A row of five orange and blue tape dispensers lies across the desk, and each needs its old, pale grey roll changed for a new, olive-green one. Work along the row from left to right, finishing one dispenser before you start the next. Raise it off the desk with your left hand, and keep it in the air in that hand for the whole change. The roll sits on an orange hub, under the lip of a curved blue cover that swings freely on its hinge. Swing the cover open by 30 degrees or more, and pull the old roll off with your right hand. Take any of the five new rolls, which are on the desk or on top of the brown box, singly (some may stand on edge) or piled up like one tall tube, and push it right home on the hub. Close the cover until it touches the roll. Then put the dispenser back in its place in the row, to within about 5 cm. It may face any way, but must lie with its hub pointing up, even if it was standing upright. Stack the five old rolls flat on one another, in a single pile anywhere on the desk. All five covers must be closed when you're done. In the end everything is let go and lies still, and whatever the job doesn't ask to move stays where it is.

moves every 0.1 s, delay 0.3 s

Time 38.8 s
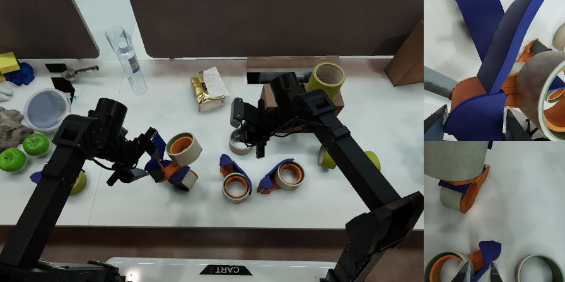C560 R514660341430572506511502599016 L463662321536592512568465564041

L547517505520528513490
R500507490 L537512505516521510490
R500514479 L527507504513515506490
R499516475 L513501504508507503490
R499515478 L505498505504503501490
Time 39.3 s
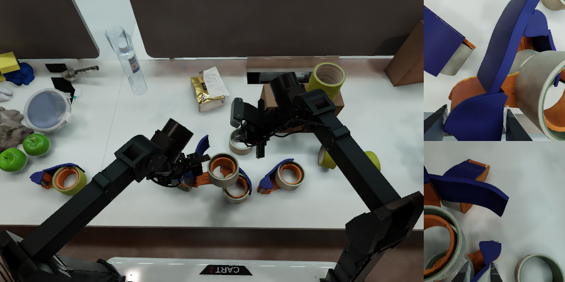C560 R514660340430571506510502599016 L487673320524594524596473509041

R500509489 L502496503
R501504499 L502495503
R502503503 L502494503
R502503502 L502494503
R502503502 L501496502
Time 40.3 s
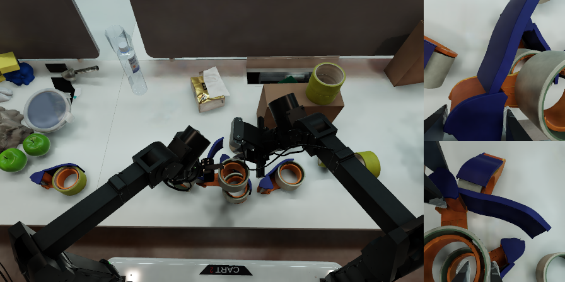C560 R513665331430571506510501599016 L490674321523593528597476500041

hold
R499508502500500501500
R498515505501499502500
R497517505
R497514503
R497512501
R497512500
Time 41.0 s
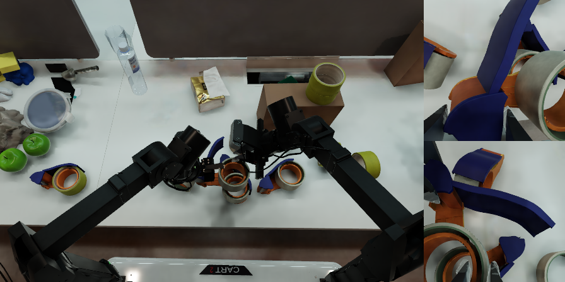C560 R513669332430571507511501599016 L490674321523593529597476500041

R498507499
R498502499
R499502499500499501485
R499502499500499501485
R501502501500500499493
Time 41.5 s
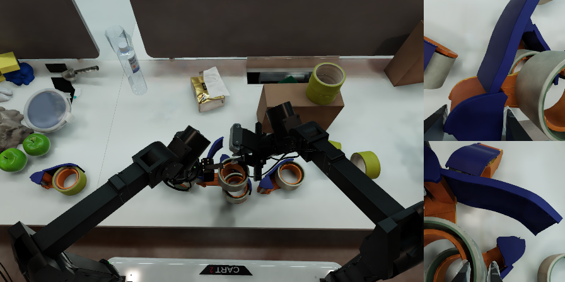C560 R513674332429570507510501599016 L490674321523593529597476501041

R502502501500500499494
R502502500500500499494
R502493500
R502483500
R501474500
R499469499 L497502499
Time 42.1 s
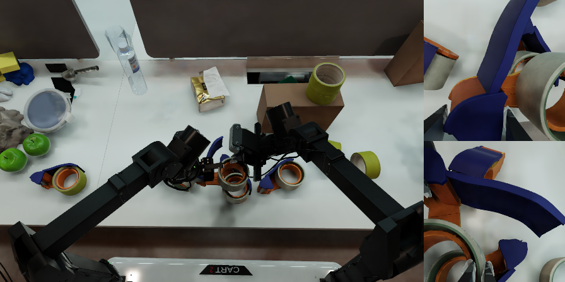C560 R513674332429570506509501600008 L490674321523593529597476501041

R500470499500503502494 L497502499
R502473500499506501494 L497502499
R520479511499514501494 L498502499
R537482520499521502494
R546488534499528501494
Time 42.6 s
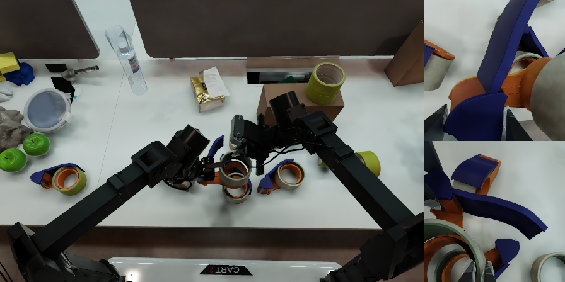C560 R514663333430571509513500599008 L490673321524593529597475501041

R543490543500531501494
R523492552500531502494
R504492559501530502494
R492508553501531502494
R490524543500532502494
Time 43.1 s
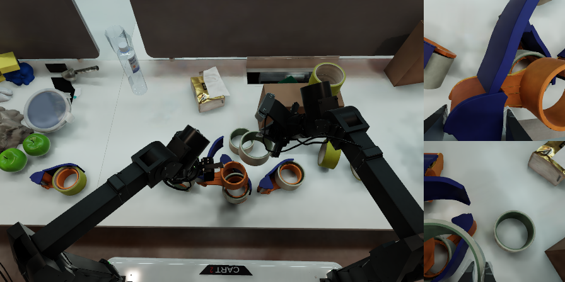C560 R532659347440573534549500587008 L490674321524593529597475501041

R493541529500533503494
R496552521501534503494
R497542513503527503494
R497526510504520504494
R497506508504511504494
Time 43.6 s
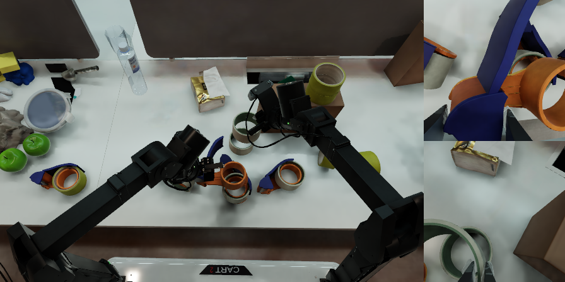C560 R531673366465575557585499553008 L490674321523593529597475501041

R497497506504505503494
R496494504503501503494
R496494503502500502494
R496494502
R496494502
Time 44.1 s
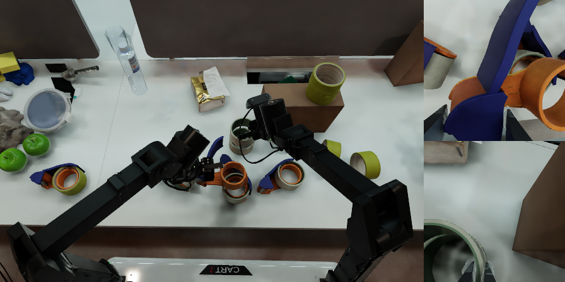C560 R531685368479574564594499533008 L490674321523593529597475501041

R496494502
R497495502
R498497501
R499498500
hold
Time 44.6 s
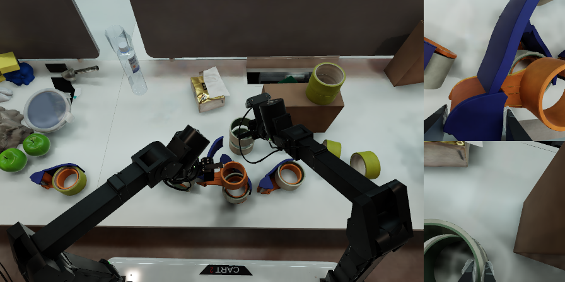C560 R530684368478573565594499533008 L490674321523593529597475501041

hold
R500505500499500499494
R501512499497500498494
R501515499497500498494
R501516498
R501514498
R501514499
R501510499
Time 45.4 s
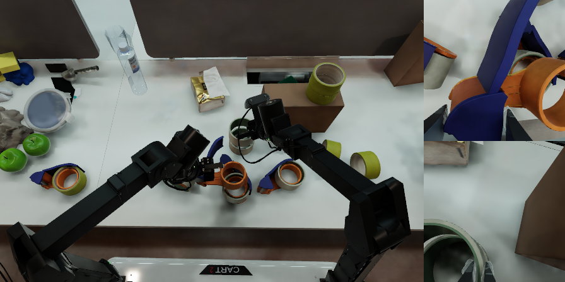C560 R530687368478574564594499533008 L490674321523593529597475501041

R500507499
R501505499
R501505499
R501505499499500499517
R501505499499500499517
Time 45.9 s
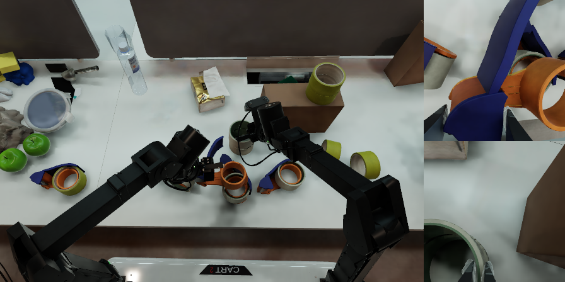C560 R530689368478574564594499533008 L490674321523593529597475501041

R501504499499500499512
R501503499
R501503499
R501502499
hold
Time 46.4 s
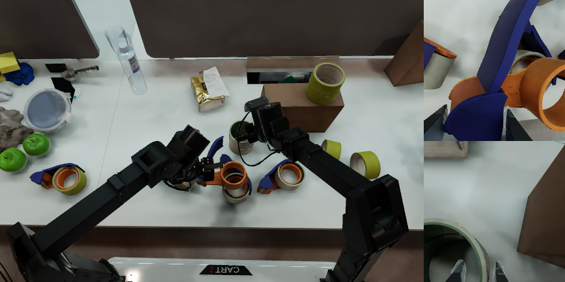C560 R530690368478574563594499533023 L490674321523593529597475501041

R501490500
R501481500
R506473499501502500500
R512470496501503501500
R528464491501505501500
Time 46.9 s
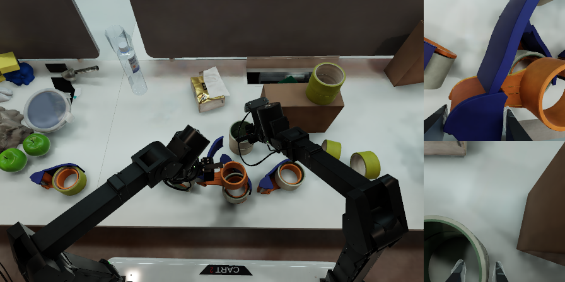C560 R530689368479576562594499533023 L490674321523593529597475501041

R542459488501507501500
R550455486501508501500
R550457484500507501500
R550457489500506501500
R551455495500506500500
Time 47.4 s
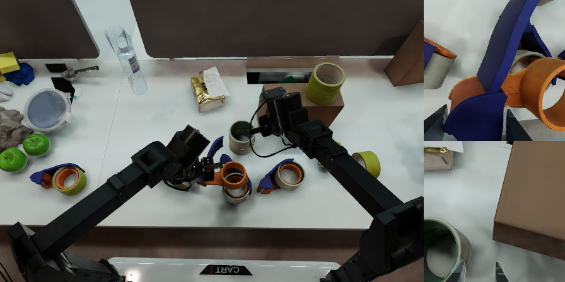C560 R544671364485574566597499524023 L490674321523593529597475501041

R549456504500506500500
R548457509500506500500
R545459518499506501500
R544463523498506501500
R540471523498506501500
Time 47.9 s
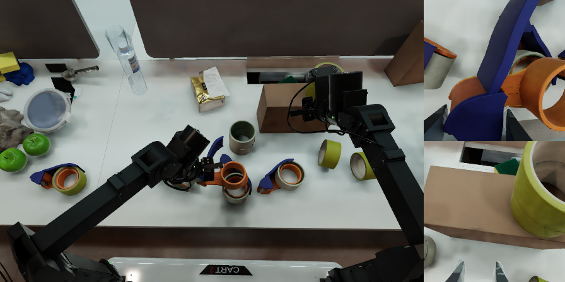C560 R569648365493572569599499511023 L490674321523593529597475501041

R536478521498505501500
R524494513498504501500
R513508506498503501500
R504507502
R502501502
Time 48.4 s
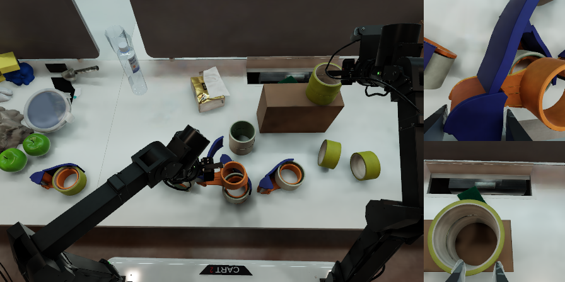C560 R588635377500572570600499500023 L490674321523593529597475501041

R501498501
R501498501
R501498501
R501498501
R501498501
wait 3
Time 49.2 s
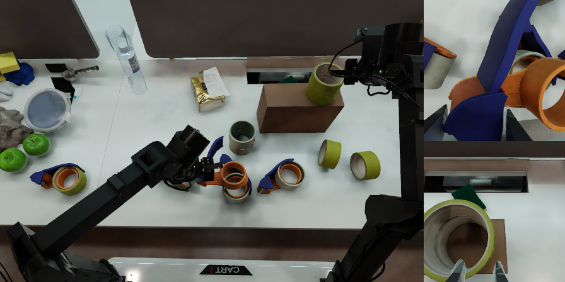C560 R589637378501573569600500499023 L490674321523593529597475501041

hold
R501505506501500500500
R502510513
R504517519502500499500
R505522522
R504518517
R503514509
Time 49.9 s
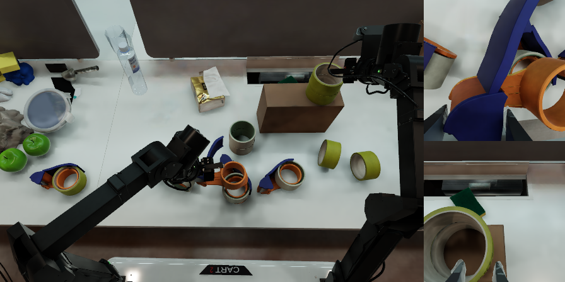C560 R590640382501572570600500499023 L490674321523593529597475501041

R501511503
R501510501
R500502499
R500496499503499499500
R500496498502499499478
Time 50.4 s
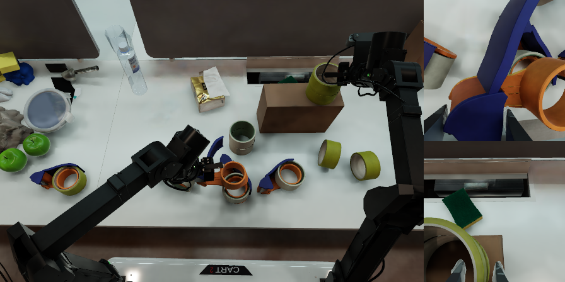C560 R591650387501572569600500498023 L490674321523593529597475501041

R500496499501499499478
R501497498500500499490
R501498498500500499490
R500498499501500499490
R500489499
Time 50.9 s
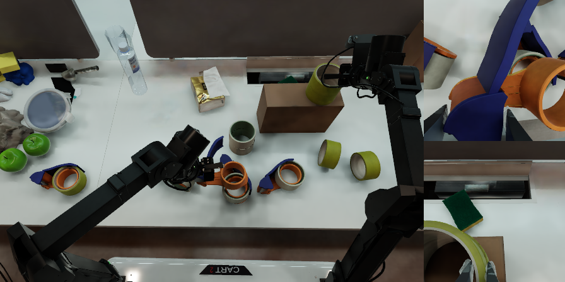C560 R591649387501571570600500499011 L490674321523593529597475501041

R500481500500499500490
R496483497500495500490
R490495493498492500490
R472504482498483501490
R458504473500477501490
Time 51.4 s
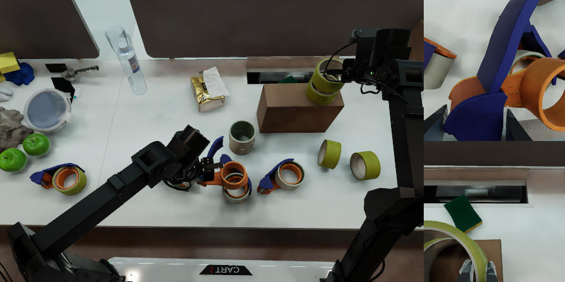C560 R591643387501569572600499500011 L490674321523593529597475501041

R444502467502471501490
R439502466503469501490
R439505464502469501490
R440507463501469501490
R440508463501469501490
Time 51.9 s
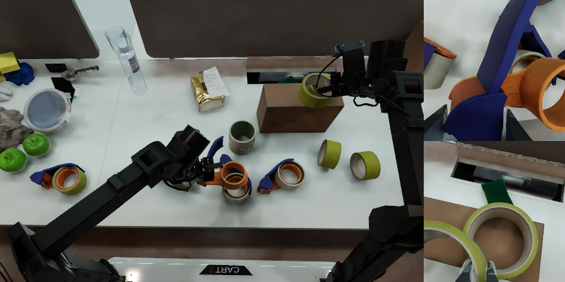C560 R576646375479572567596500529011 L490674321523593529597475501041

R440509462501469501490
R440510460500470501490
R441511459500470501490
R442512458500469501490
R442512458499469502490
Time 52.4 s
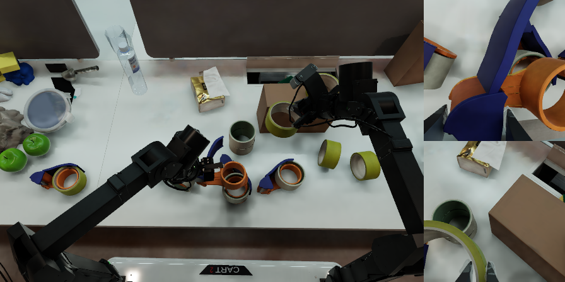C560 R549649357451571550571500570011 L490674321523593529597475501041

R444513459499470502490
R446514460498471502490
R460515469498477501490
R473514477498482501490
R486515488498489501490
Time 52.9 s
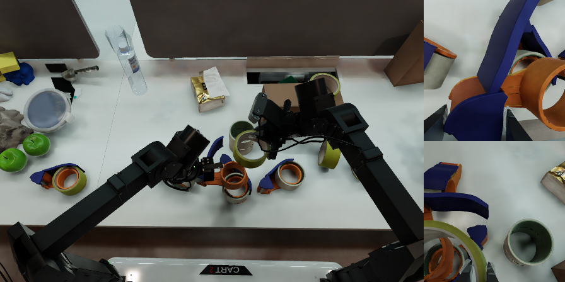C560 R522654339433570523531499595011 L490674321523593529597475501041

R494519493497493501490
R496513495498496501490
R496505496498498502490
R496500497498498502490
R497500496498498502490
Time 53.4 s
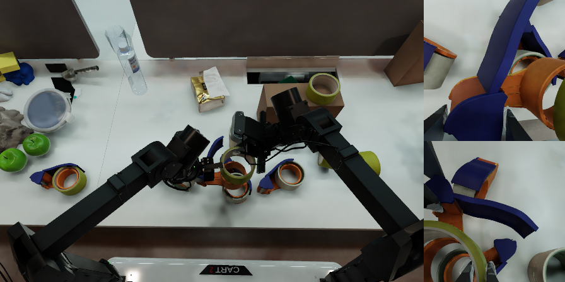C560 R514662332430571508512499599011 L490674321523593529597475501041

R497500496498498502490
R497500496498499502490
R498501497
R499501498
hold
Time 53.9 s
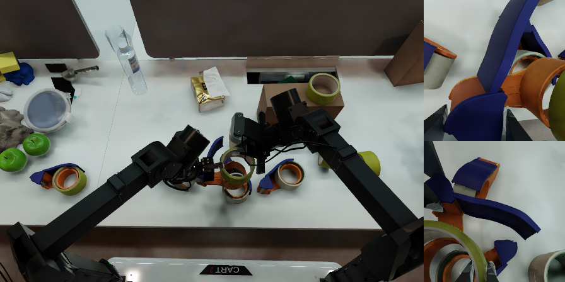C560 R513662332429570508511499599011 L490674321523593529597475501041

hold
hold
hold
hold
hold
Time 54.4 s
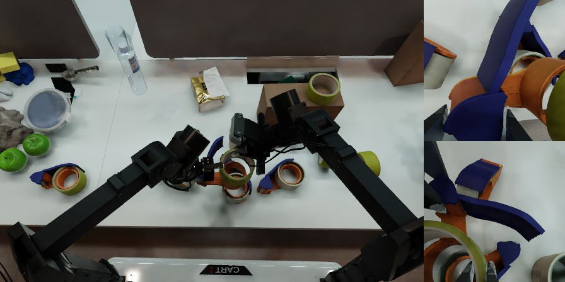C560 R513662332429570507510501599011 L490674321523593529597475501041

R498502500
R496504501
R496505501
R498503502
R500503502
R500505501
R500507502
R500506501
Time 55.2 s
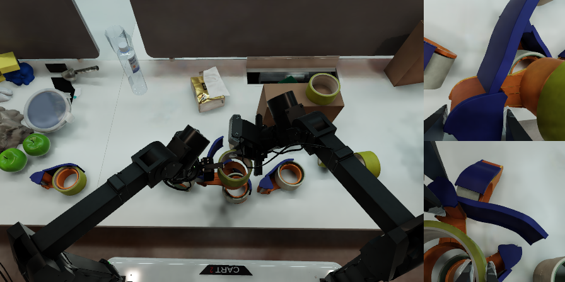C560 R512663332429570507510501599011 L490674321523593529597475501041

R500505502
R501507502
R501506502
R501507501
R501508502
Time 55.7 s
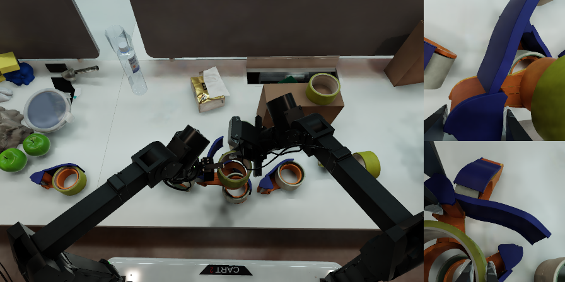C560 R511665332429570507510501599011 L490674321523593529597475501041

R501507502
R501506502
R501508502
R501508502
R501507502
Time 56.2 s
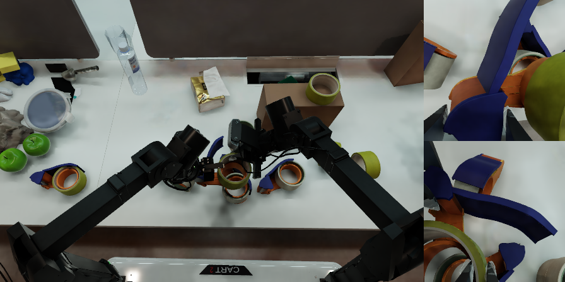C560 R511669332429570507510501599011 L490674321523593529597475501041

R501508502
R501507502
R501507503
R501508503
R501508502
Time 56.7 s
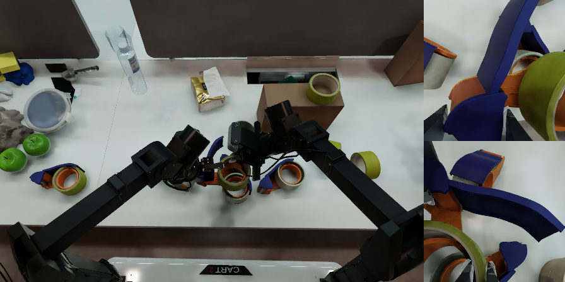C560 R511672331429570507510501599011 L490674321523593529597475501041

R501505502
R501503502
R502503502
R502503502
R502503502
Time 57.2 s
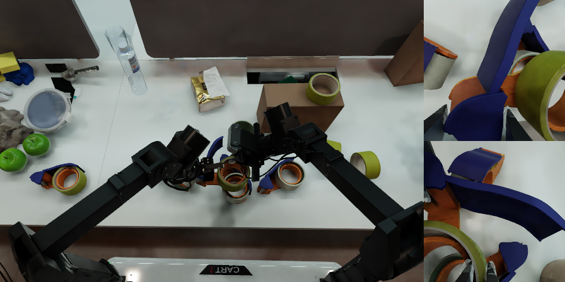C560 R511674332428569507510501600011 L490674321523593529597476501041

R502503501
R502503501
R502503501
R502502501
R501502501
R501502501
R501502501
R501501501
R501501501
R501501501
R501501501
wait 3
R501501500499500500514
R501501500499500500513
R500501499500499500510
R500500498 L500499502
R500500498 L500499502
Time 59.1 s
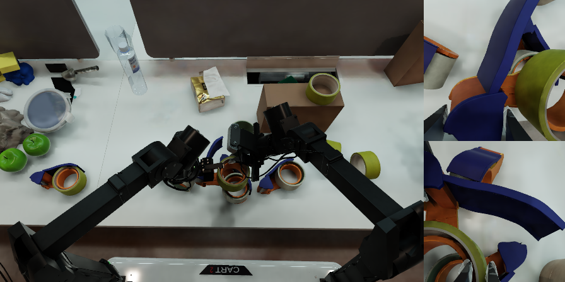C560 R511674332429570507510500599021 L489674321523593528597476500041

R500500498 L501499502
R500490498 L501499502
R500481498 L501499501
R501477499500498501500
R502478501501496502500 L497501498
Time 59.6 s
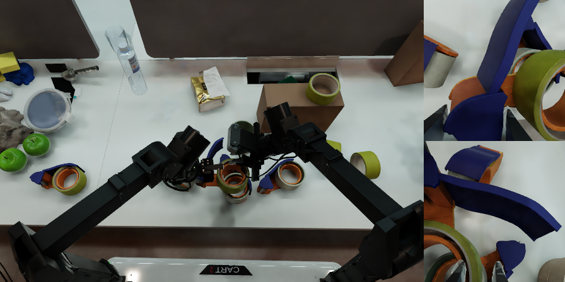C560 R512674332429571506510501600022 L490674321523593528597476500041

R517485501500492501493 L489496503502497506490
R530489500500488502493 L481490508505495512490
R544493499500485502495 L466481518512490522490
R549495498500482502500 L455477524515487529490
R539496496500485503500 L447474526518485533490
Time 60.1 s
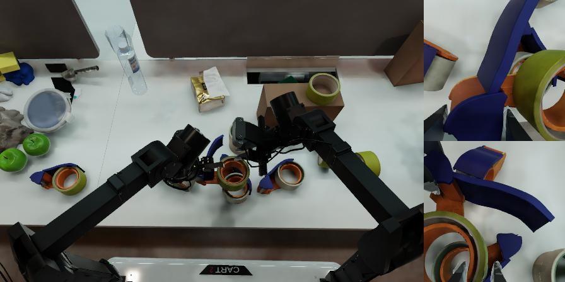C560 R519668333431572501503502600017 L488671323519592533598480501041

R526496495501488503500 L444473527519484535490
R508494496502492504500 L446474525519484532490
R499494499502496504500 L449476522519486530490
R495493500501499504500 L460486514516490519490
R495493501501500504500 L469495507513493511490
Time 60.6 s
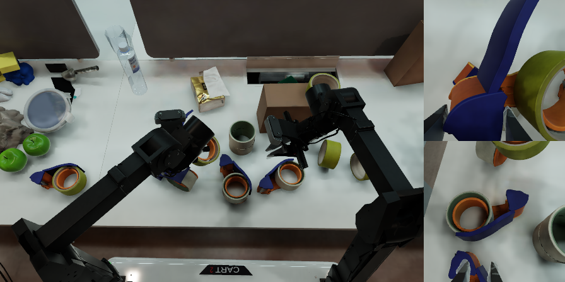C560 R537668333433573488485503599016 L468659335471578556595520522041

R495494501501500504500 L469510499508491498490
R496494500501500504500 L462520496506486491490
R497495501 L452533492503480484490
R498497501 L448541490502477478490
R499498501 L446544490501475476490
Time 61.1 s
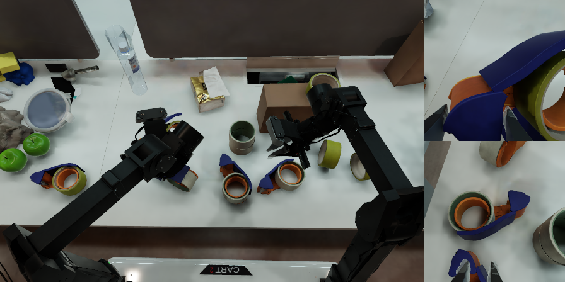C560 R537668333432572487484502599016 L454660337456566561589525537041

L447545490500474475490
L448546490500475474490
L449546490499475474490
L454541492499477476490
L460538493499480478490
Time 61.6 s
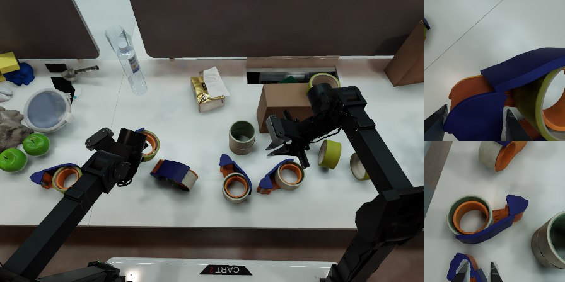C560 R536667333430571488484502599016 L425682331464583542567491574040

L475530496499487485490
L488522497499494491490
L497517500500498496490
L500517500
L500511499
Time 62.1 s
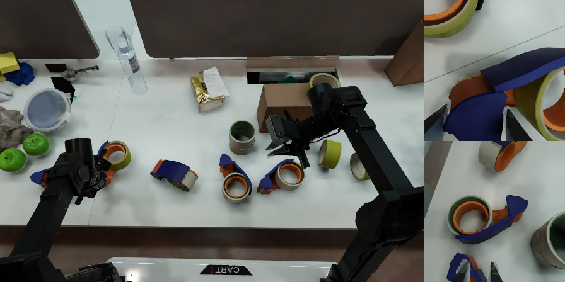C560 R536667333430571488484501599016 L409697328479592533538476589040

L500506499
L500504498
L500504498
L500504497
L500503498
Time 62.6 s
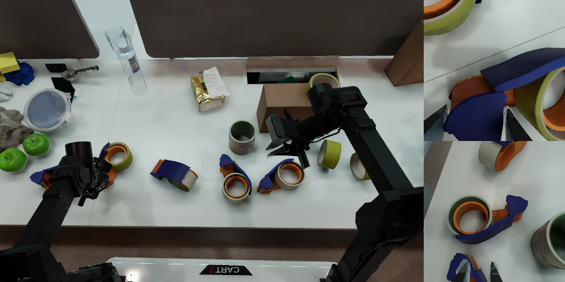C560 R536667333430571488484501599016 L409700328480592534537475589040

L500503498
L499503498
L499502498
L500502498
L500502497
L499502498
L499502498
L500501498
L500501498
L500501498
L500501498
L500501498
L500501498
L500501498
L500501498
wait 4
L499500499499500500519
L499500499500500500519
L500500500500500500515
L500497506
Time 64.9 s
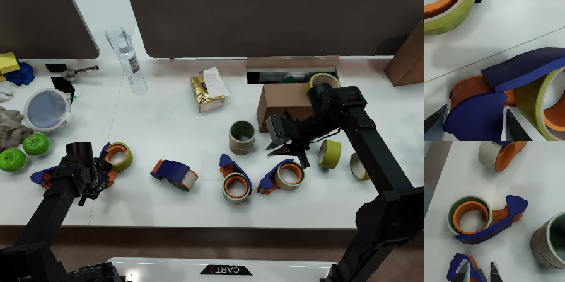C560 R536667333430571488484501599016 L409701328480592534537475589042

L500496506
L500497506
L501497504
L503489499
L505480494
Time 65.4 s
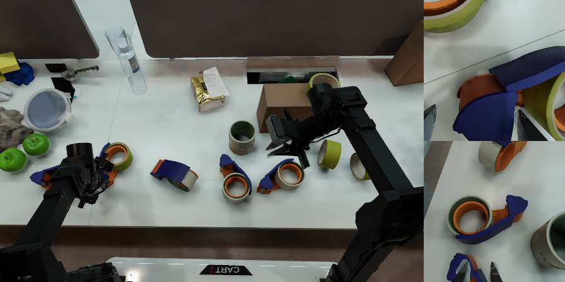C560 R536667333430571488484501599016 L408701327480593532537477590057

L505479494500504501500
L504484494499508502500
L506489496500513503500
L508491499502516503500
L517495501505523504500
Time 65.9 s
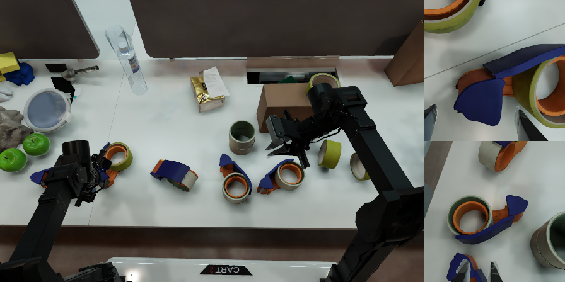C560 R536667333430571488484501599016 L409694326480592534540476588057

L524498502507530505500
L529498504508534505500
L531497505509535505500
L532498505510535506500
L532498505510535506500
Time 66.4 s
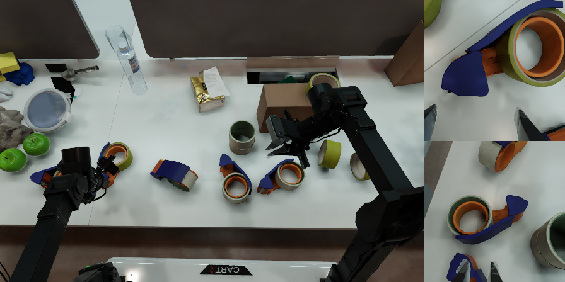C560 R536667333430571488484501599016 L416692325488588546567473570057

L532499505510535505500
L532499504510535505500
L532499504511535505500
L532499504511535505500
L530501503511536504500
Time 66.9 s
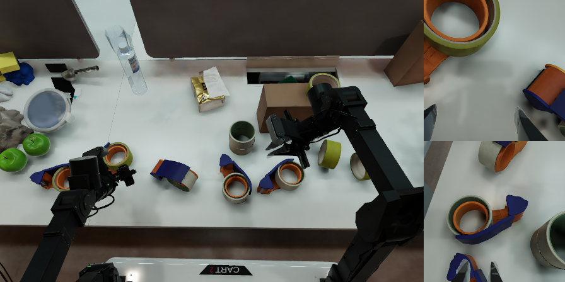C560 R536667333430571488484501599016 L429692327509581558594473522057

L529504502511536503500
L521509501510532501500
L514513501510529500500
L508512500509523499500
L506509500508520498500
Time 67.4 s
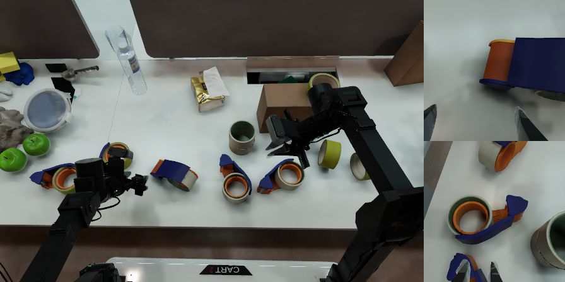C560 R536667333430571488484501599016 L442694328539573557591480463057

L505503500505512498500
L505499500503507499500
L504497500502503499500
L504498500502502498500
L504498499501502498500
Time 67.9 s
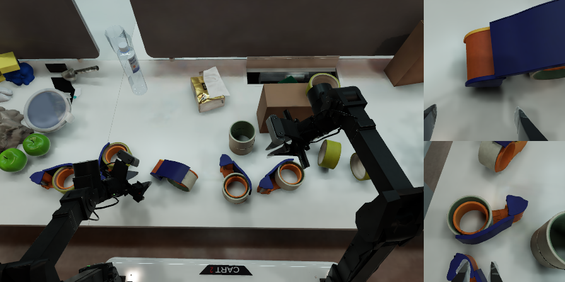C560 R536667333430571488484501599016 L443699328551569551580483443057

L504498499
L503499499
L502499499
hold
hold
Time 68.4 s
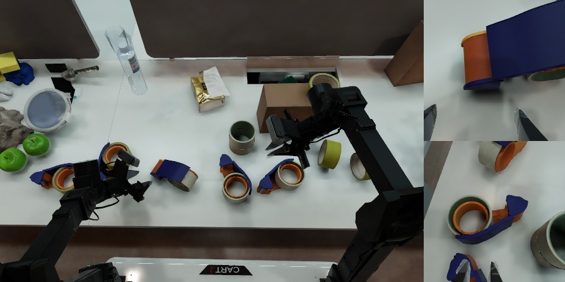C560 R536667333430571488484501599016 L444699328553568551579483441057

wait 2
L503507504
L507514508
L508518511501500500496
L507518513
L505515513
